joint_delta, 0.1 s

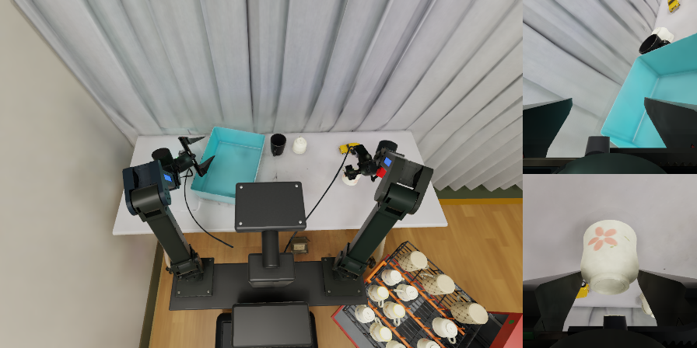R joints -26 120 72 -29 -20 -39, 397 -370 98, 35 20 -92, -29 95 10, 62. L joints 17 117 48 48 63 -110, 449 231 205, 69 -71 -16, -53 -34 -78, 84. Camera -84 23 993, 47 0 -88, 0 -100 0

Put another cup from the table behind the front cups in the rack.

R454467441501474444459 L500500500500500500501
